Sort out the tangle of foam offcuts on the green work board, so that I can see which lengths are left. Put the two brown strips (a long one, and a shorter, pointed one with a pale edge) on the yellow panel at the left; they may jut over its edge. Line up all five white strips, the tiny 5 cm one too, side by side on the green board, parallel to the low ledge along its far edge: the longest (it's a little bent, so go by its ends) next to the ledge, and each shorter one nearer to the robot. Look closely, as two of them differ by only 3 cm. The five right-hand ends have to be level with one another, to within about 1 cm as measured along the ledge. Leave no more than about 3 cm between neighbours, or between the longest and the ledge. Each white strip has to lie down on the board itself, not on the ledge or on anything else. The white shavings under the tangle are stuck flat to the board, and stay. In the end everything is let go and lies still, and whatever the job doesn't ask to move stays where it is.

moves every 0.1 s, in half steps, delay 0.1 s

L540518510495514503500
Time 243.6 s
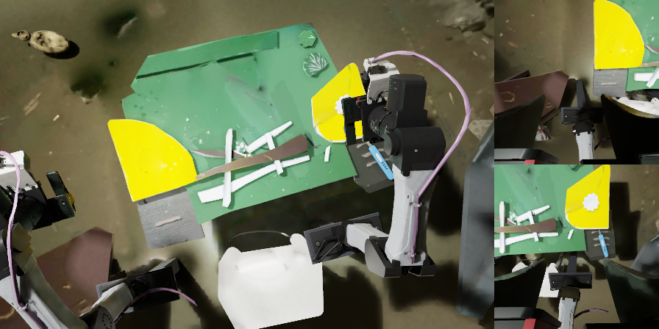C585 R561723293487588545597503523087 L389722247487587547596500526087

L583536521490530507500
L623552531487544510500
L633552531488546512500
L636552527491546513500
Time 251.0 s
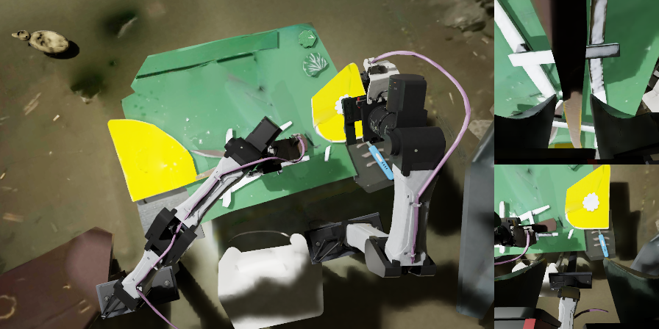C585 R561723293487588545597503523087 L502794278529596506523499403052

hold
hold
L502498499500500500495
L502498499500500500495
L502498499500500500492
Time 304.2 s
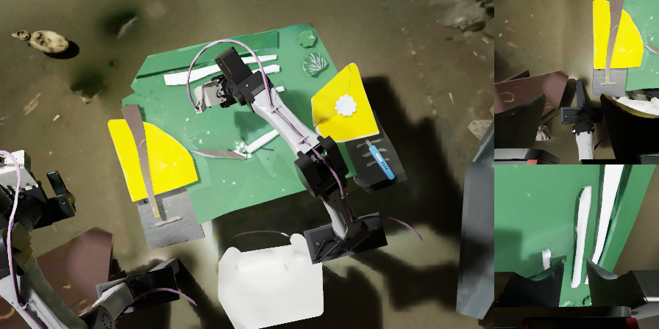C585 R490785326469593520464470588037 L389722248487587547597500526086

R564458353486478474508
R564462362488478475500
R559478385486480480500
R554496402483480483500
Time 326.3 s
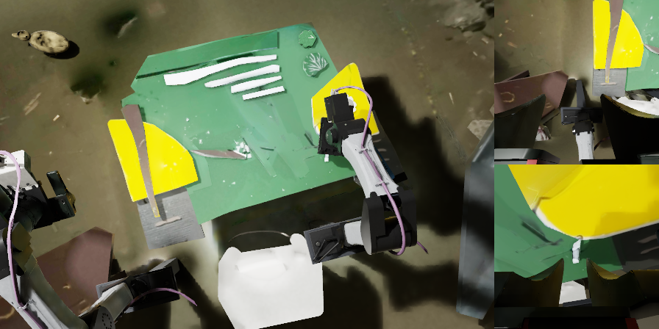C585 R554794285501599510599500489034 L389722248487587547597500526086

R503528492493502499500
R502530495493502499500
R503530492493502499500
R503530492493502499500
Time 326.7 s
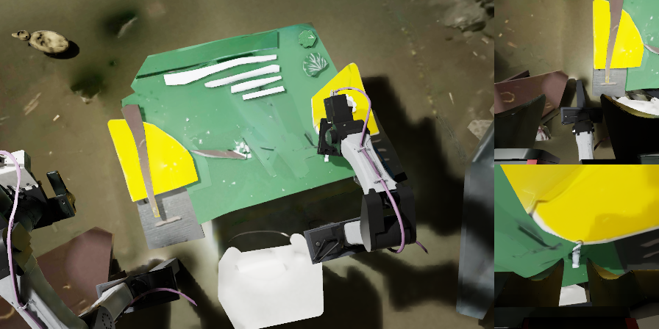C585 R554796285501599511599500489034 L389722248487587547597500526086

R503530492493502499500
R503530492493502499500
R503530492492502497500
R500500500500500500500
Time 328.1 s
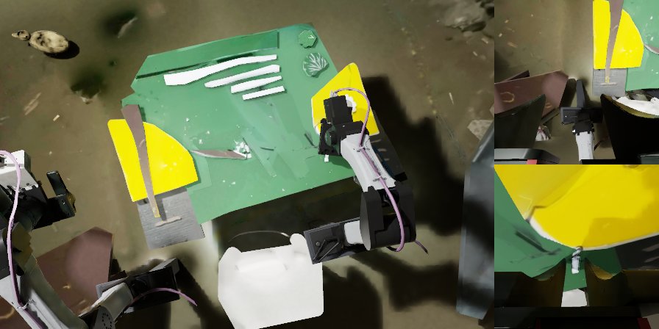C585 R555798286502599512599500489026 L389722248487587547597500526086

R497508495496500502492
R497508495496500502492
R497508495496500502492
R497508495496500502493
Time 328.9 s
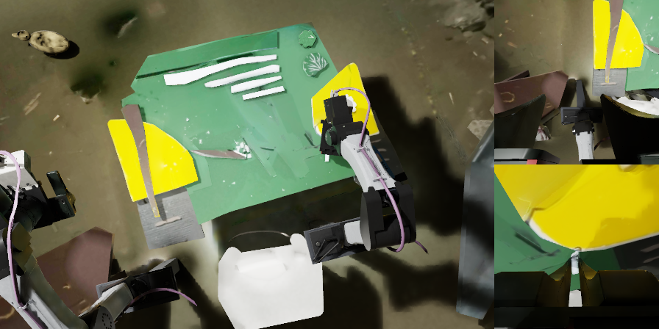C585 R555798287502599513599499489011 L389722248487587547597500526086

R497508493496500502506
R497508493
R497508493
R497508493
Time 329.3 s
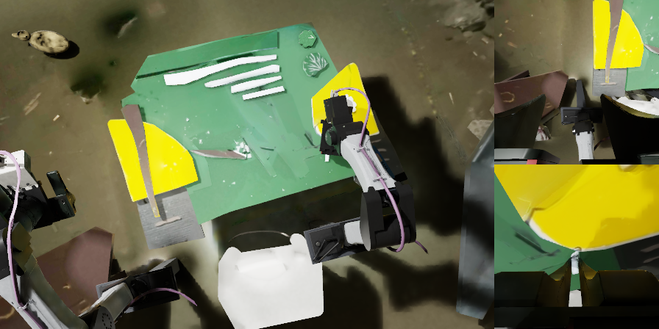C585 R555798287502599513599499489011 L389722248487587547597500526086

R497508493
R497508493
R497508493
R497508493
R497472493
R497436495
R477408522498470501500
R454392568510442502500
R430420587510412502500
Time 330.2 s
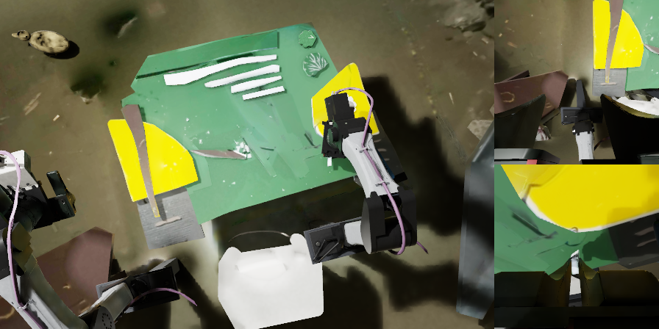C585 R555790285503600507600498494011 L389722248487587547597500526086

R413458584503392501500
R406494579497384497500
R406502579498380496500
R404500582501378497500
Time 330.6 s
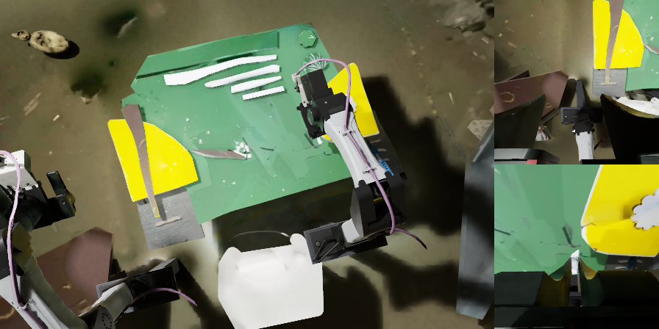C585 R542783299498600509591498542011 L389722248487587547597500526086

R404498584504376498500
R403500585504374498500
R402502583504374500500
R403508580505376502500
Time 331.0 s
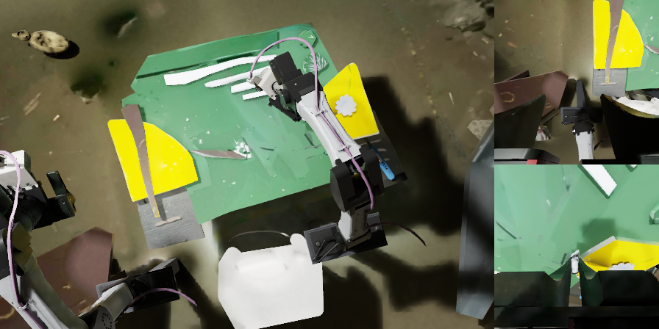C585 R526783314494600508545496589011 L389722248487587547597500526086

R405514575505378502500
R428530553500396504500
R448542535497412508500
R471544513493440508500
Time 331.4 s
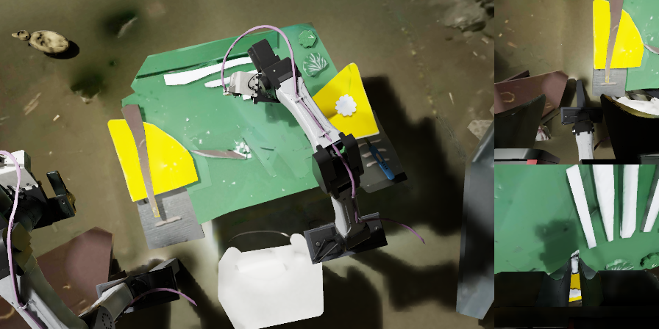C585 R517786324490599506500494600011 L389722248487587547597500526086

R482542504490462507500
R487534501492478506500
R491532500492486506500
R494528501494492505500
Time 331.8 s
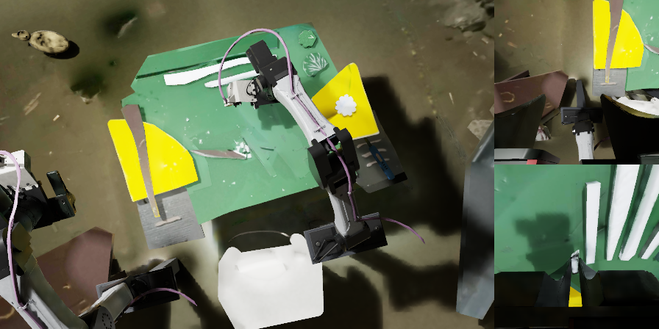C585 R515791324487599500481498598011 L389722248487587547597500526086

R497528499493494503500
R499528494492496502500
R499530494490496502500
R499526494492496502500
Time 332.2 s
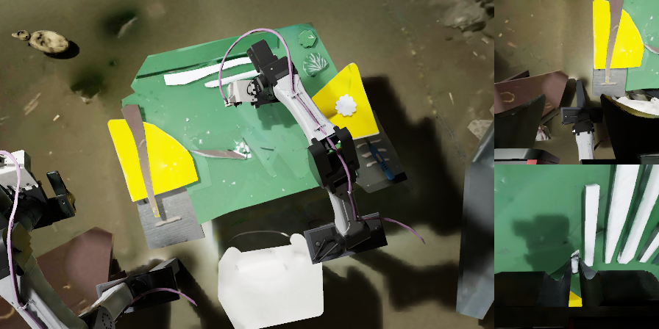C585 R515792324486599499480498598011 L389722248487587547597500526086

R500524496492496502500
R497522495494496501500
R497520495494498501500
R497522495494498501500
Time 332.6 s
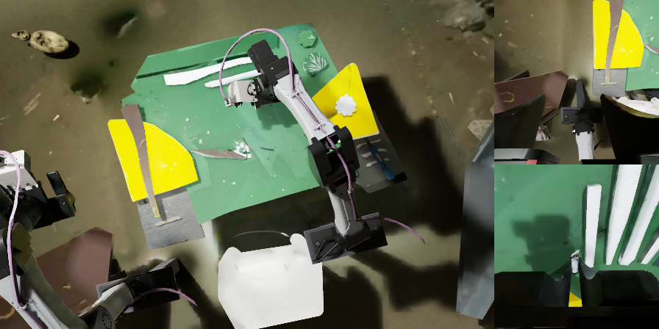C585 R515793324485599499479498598011 L389722248487587547597500526086

R497520495494498501500
R497520495494498501500
R499520494494498501500
R497520495494498501500
R497520495494498501500
R497520495494498501500
R498520496494498501500
R497520495494498501500
R497518495494498501500
R498518496494498501500
R498518496494498501500
R497520495494498501500
R498518496494498501500
R497520495494498501500
R497518495494498501500
R498518496494498501500
R498520496494498501500
R498518496494498501500
R498518496494498501500
R497520495494498501500
R498534492491496500500
R501548488488496497500
R502552486486496498500
R502550486486496498500
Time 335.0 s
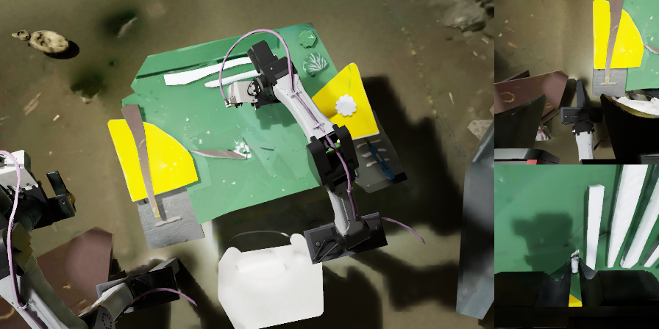C585 R515795324486599497479500598011 L389722248487587547597500526086

R500534491490496498500
R499524494493496499500
R499520494494496501514
R499520494494496501514
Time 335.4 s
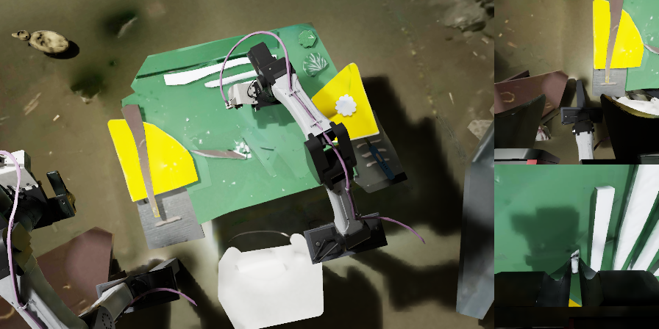C585 R515798323487599494479503598015 L389722248487587547597500526086

R499520494494496501510
R499522494494496501500
R499522494494498501500
R497520495494498501500
R496496500499498503500 L535522514497486493500
R493470508505498506500 L568546528495474485500
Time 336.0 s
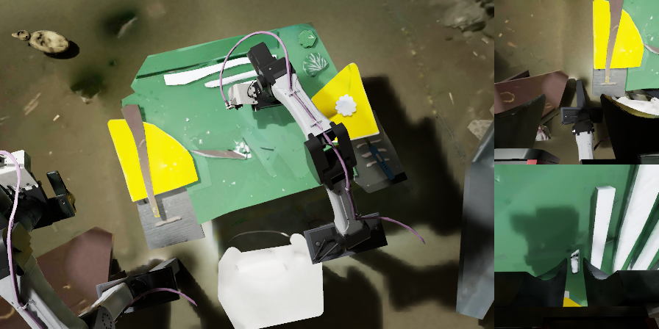C585 R515798323487599494478503598024 L390722248487587547596500526086

R491438513514498511500 L603570541492458477500
R487406519520498515500 L614578542490444474500
R497358512520516515500 L618580545490436474495
R507326506518534511500 L614582546489430476495
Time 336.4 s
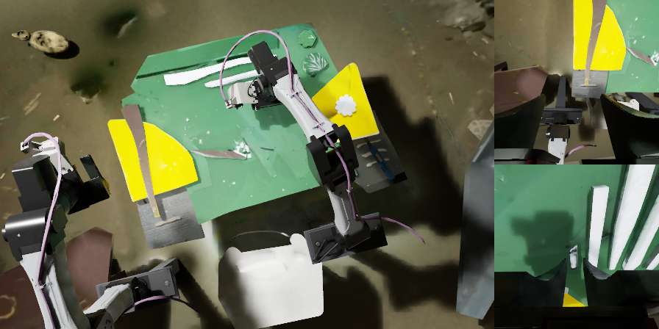C585 R515791324485599499479498598025 L411735256493591541591489541085

R533322489516560510506 L614588551486426475492
R553328477518580511506 L614596555485424476492
R580342459516594510522 L615596557485424478492
R595358443512600512519 L616596556484426481492
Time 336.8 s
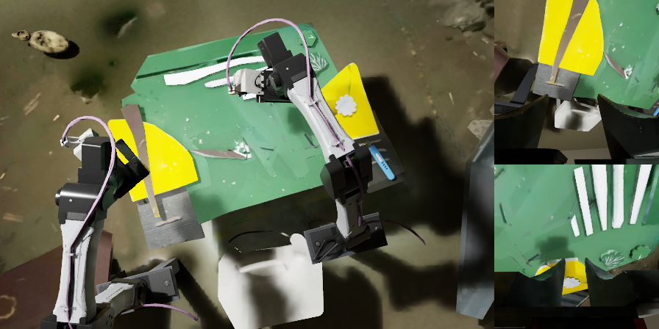C585 R520769321481598509505492600034 L429747264494594533576483563075

R602378431509602514530 L616596556485426483492
R603388428508602516520 L616594556486426484492
R602390426507600519529 L618588560489426485492
R600390425508598523519 L620580568491426486492
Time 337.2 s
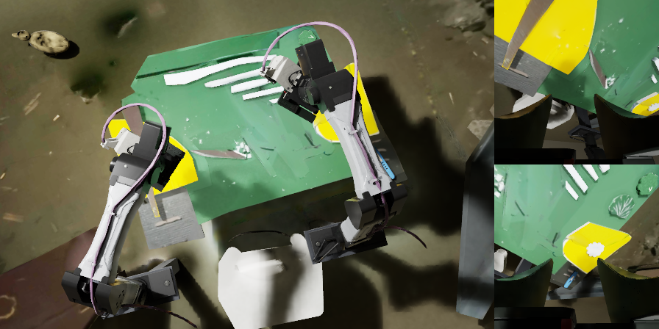C585 R539747309482595524558491581077 L453765273494598519547486587062

R592398431508592523510 L615576568498430486492
R584406435507586525500 L608576562500434485492
R571420445506574523500 L585576546496442482492
R560424454510564522500 L567578535492450482494
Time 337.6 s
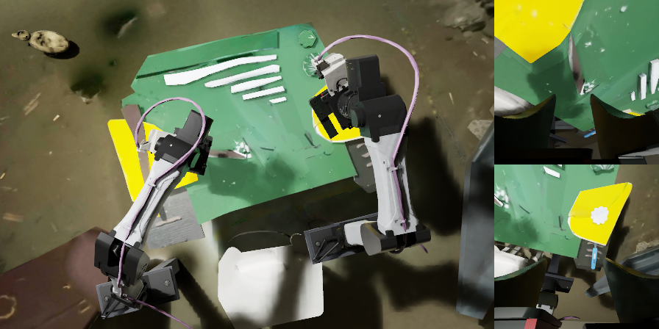C585 R554733299485593533588497547087 L470779282495599515517486597051

R541430465511548519500 L534570517482462489500
R530436470513538518500 L516562506471474496500
R511452482510524513500 L507546501476486496500
R501466488509514509500 L503540501484492494500
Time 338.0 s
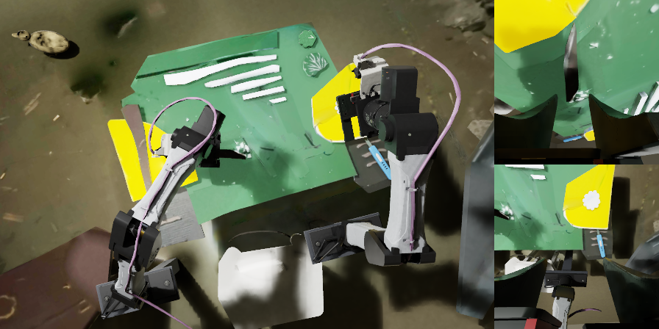C585 R561727295487591539596502528087 L474788284497600505503495600048

R495474494507506506500 L497528499491494495500
R497476493507504506500 L494524501492496497500
R497476493506504504500 L491522500493496499500
R497478493506502504500 L489522501493496499500
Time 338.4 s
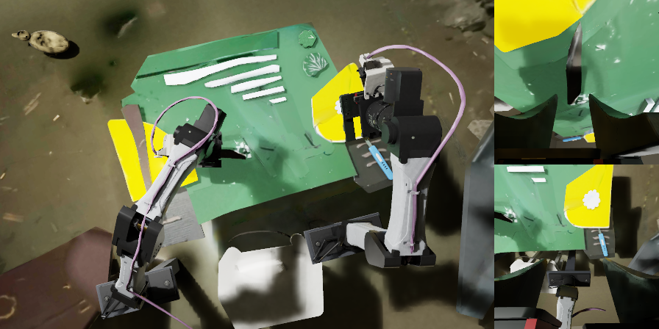C585 R561726294487591540597503525087 L475791283498600501501499600048

R497478493508502503500 L491522500494496501500
R497478495508502503500 L491522500494498501500
R498478492506502504500 L491522500494498501500
R499478494508502503500 L491520500494498501500
R499478494508502503500 L491520500494498501500
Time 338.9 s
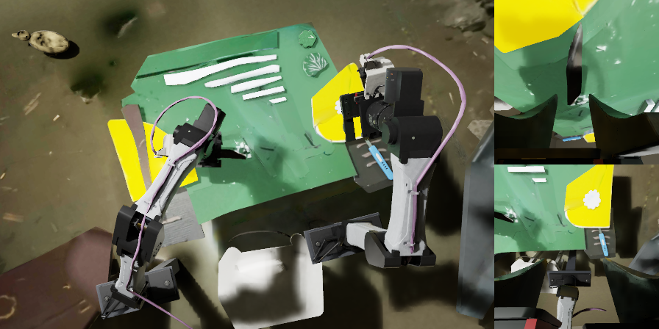C585 R561726294486591540597504524087 L475791283499600501501499600048

R499478494507502501500 L491520500494496501500
R497478495507502501500 L491520500495496503500
R497478495507502501500 L489518501
R497478495507502501500 L489518501
R497478495507502501500 L492518502
R499478494507502501500 L492518502
R499480494505502502500 L492518502
R499486494 L493518503
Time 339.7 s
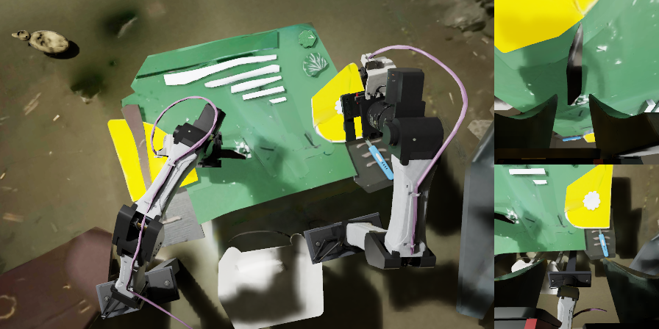C585 R561725294486590541597504524087 L475791283499600501501499600048

R498490496 L492518502
R498492496 L492518502
R498492496 L492516502
R498492496 L492518502
R498492496 L492518502
R498492496 L492518502
R499492498 L492518502
R499494498 L492518502
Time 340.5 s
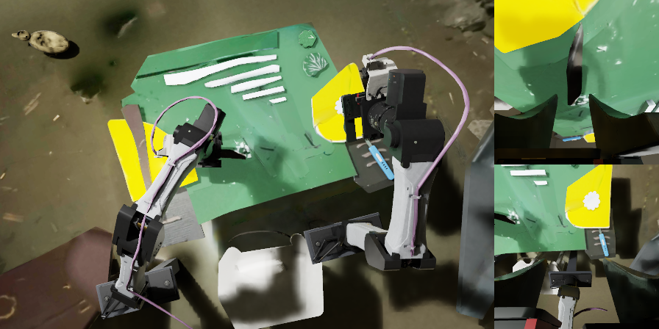C585 R561724294486590542597504523087 L475791283499600500501500600048

L492518502
L492518502
L492516502
L492524502
L492528502
L491532500
L488536499494498501500
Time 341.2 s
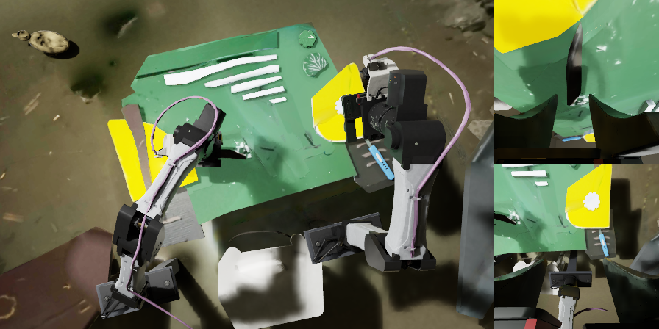C585 R561723294486590542597504523087 L475791283499600501501499600048

L487542495494498501500
L486544493492498502500
L485544491491498504500
L488542492493498503500
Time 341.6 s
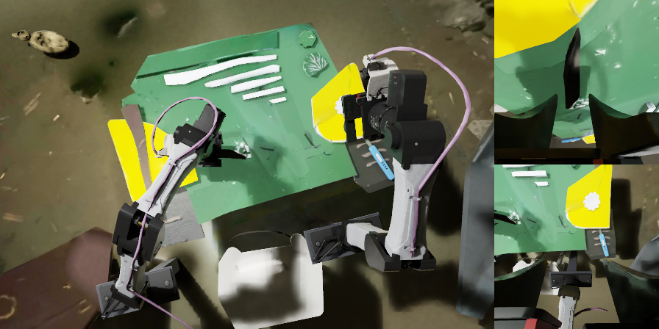C585 R561723293486590542597504523087 L475794284500600502501498600048

L488542492493498503500
L488542492492498502500
L488542492492498502500
L488544492492498502500
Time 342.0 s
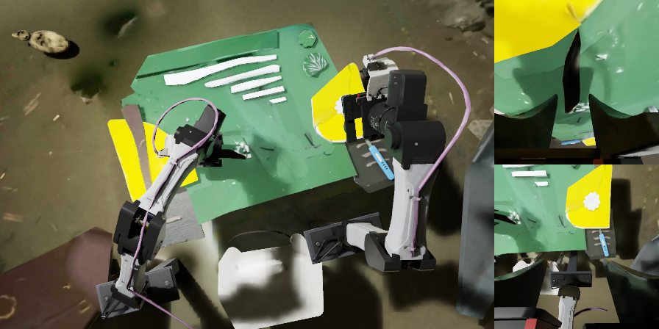C585 R561723293486590542597504523087 L475796284500600502501498600048

L487544491493498503500
L487544491493498503500
L487542491493498503500
L488544492491498504500
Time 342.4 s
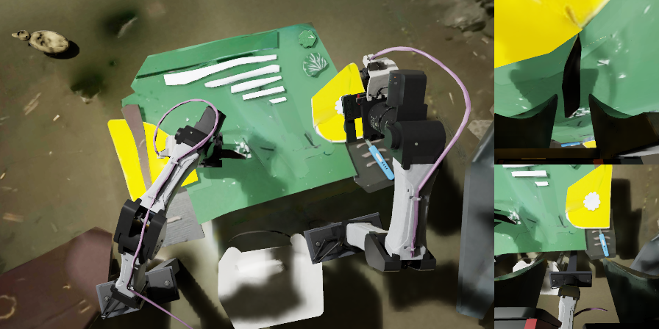C585 R561723293486590542597504523087 L475799284500600502501498600048

L500500500500500500500
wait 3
L500504500
L500508500
L500508500500500500495
L498508501500500500495
L497508497498500501492
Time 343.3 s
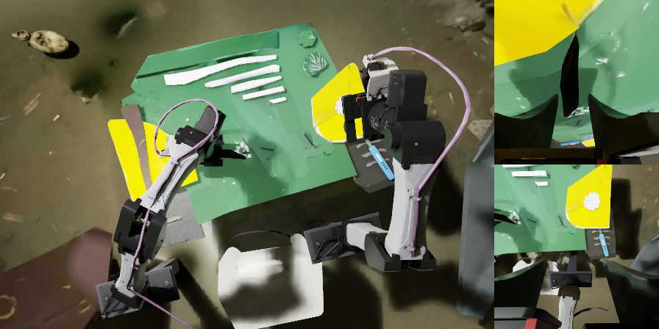C585 R561723293486590542597504523087 L476799285501600503501497600045

L498508496498500501492
L498508496498500501492
L498508496498500501492
L498508496498500501492
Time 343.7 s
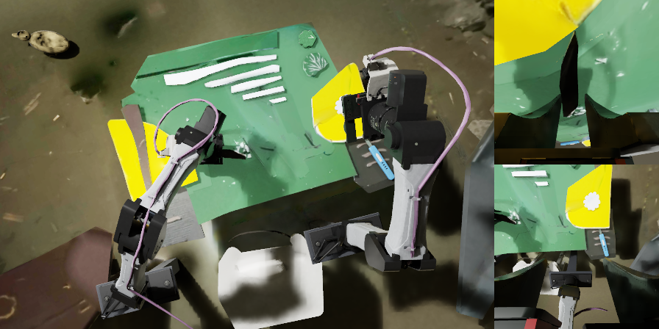C585 R561723293486590542597504523087 L476799285501600503501497600033

L498508496498500501492
L497508495498500501492
L497508495498500501492
L496506495498500501492
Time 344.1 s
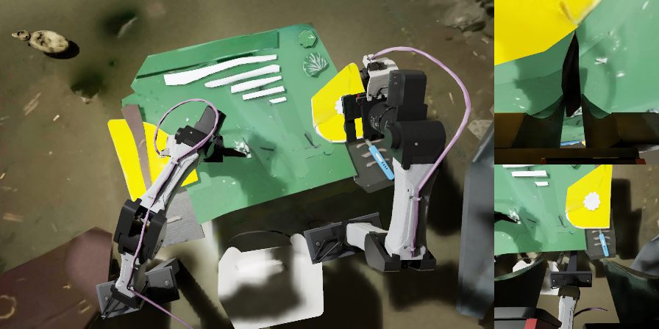C585 R561723293486590542597504523087 L476799285501600503501497600023

L496508495498500501492
L496508495498500501495
L496508495498500501495
L496508495496500502506
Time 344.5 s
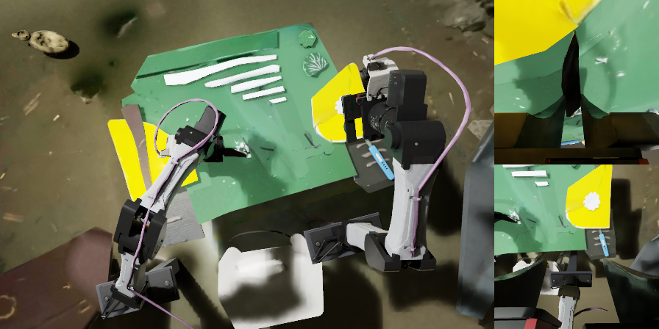C585 R561723293486590542597504523087 L476799285501600503501497600023

L496508495
L496506495
L497506497
L497506497
L497506497
L497506497
L497506497
L497506497
L497506497
L497506497
L497506499
L497506499
L497506499
L497506499
L497506499
L497506499
L497506499
L497506499
L497506499
L497506499
L497506499
L497506499
L497472499
L500440500
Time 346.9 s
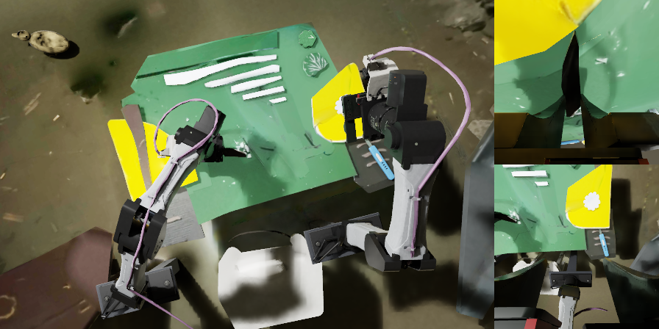C585 R561723293486590542597504523087 L476799284501600502500498600023

L483410506505526502500
L470386521517552499500
L439396520521582502500
L414404518523600502500
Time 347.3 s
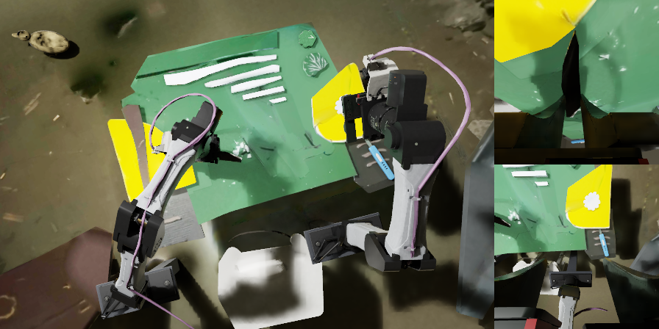C585 R561723293486590542597504523087 L471793282498600496513505599023

L398412514526612503500
L392418510527620505500
L393434501524620509500
L396450495519620509500
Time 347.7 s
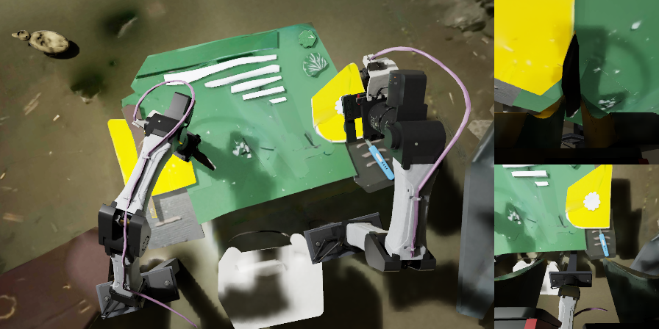C585 R561723293486590542597504523087 L453787283498600501565500576023

L419472491511604506500
L439484491508588498500
L464488494506560495500
L482492495505536491500
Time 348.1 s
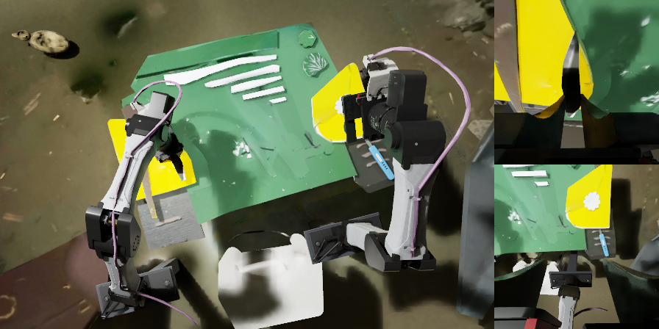C585 R561723293486590542597504523087 L442789280498600500589502545023

L494492501507520490500
L500494500505510491500
L501492502505506491500
L502492504506504493500
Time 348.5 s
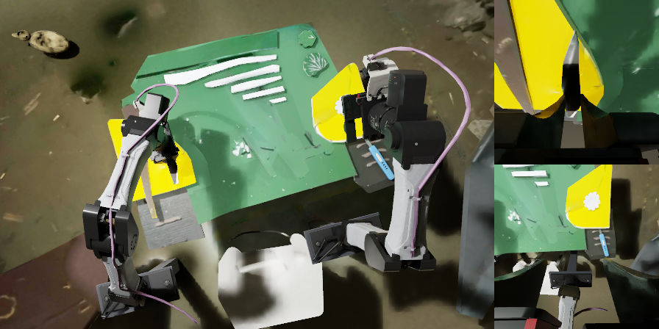C585 R561723293486590542597504523087 L440792279500600499594500535023

L502490504506502493500
L503490503505502496500
L504488505506502495500
L504488505507502497500
